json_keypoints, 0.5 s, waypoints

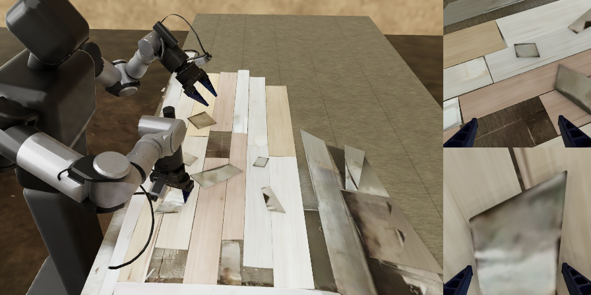R 329 -15 21, 0 0 -100, -96 28 0, 78. L 422 301 219, 73 -24 -65, -32 -95 -1, 72. Camera 565 -887 875, -7 80 -59, 100 8 -1
{"right": {"points": [328.4, -14.8, 140.7, 375.9, -28.7, 20.8, 281.4, -1.6, 20.6]}, "left": {"points": [334.4, 329.0, 296.1, 406.8, 257.0, 217.9, 436.3, 344.5, 219.2]}}

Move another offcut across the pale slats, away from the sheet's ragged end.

{"right": {"points": [321.3, -95.8, 194.4, 368.1, -108.8, 74.7, 276.1, -82.8, 74.1]}, "left": {"points": [297.8, 264.1, 203.7, 326.5, 200.3, 96.6, 367.5, 278.6, 97.4]}}
